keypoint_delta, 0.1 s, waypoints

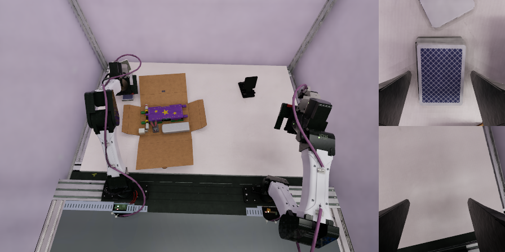R 401 697 413, 18 62 76, 97 0 -23, 83. L -343 907 734, -5 78 62, 100 0 9, 86. Camera 930, 0 87 49, 100 0 0

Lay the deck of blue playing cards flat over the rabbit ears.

R501500500494500500503501499 L501502500504499502495500500
